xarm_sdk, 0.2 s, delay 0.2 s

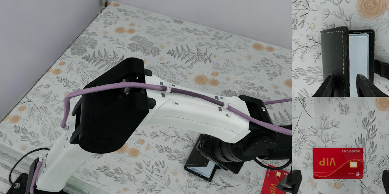R 278 -174 66, 1 37 -93, 100 -3 0, 91. L 258 -5 58, 34 26 -90, -8 -95 -31, 26. Camera -119 -4 703, 56 26 -78, 42 -91 0
right.set_servo_cartesian([278.0, -174.2, 65.7, 179.8, -21.9, 88.4])
right.set_gripper_position(844)
left.set_servo_cartesian([258.3, -5.0, 58.2, -161.2, -17.6, -10.6])
left.set_gripper_position(238)

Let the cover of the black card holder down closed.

right.set_servo_cartesian([275.4, -195.7, 76.9, 180.2, -22.1, 88.2])
right.set_gripper_position(850)
left.set_servo_cartesian([259.4, -7.3, 62.3, -161.7, -18.2, -10.4])
left.set_gripper_position(369)
